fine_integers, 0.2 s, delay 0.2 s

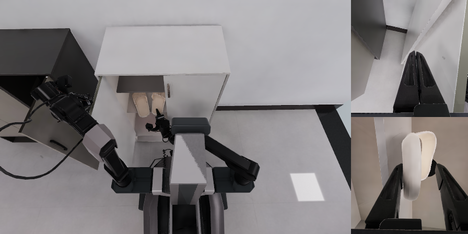R 409 167 44, 93 36 -12, 13 -1 99, 37. L 260 427 453, 76 3 -65, 18 -97 17, 0. Camera -166 48 1080, 46 0 -89, -1 -100 0
40943,16678,4395,11366,15581,14438,3674,26016,42688,45332,27610,3655,12881,0

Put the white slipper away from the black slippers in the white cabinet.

40643,16582,1614,11395,15607,14413,5956,25773,42375,44652,27492,3878,12337,0
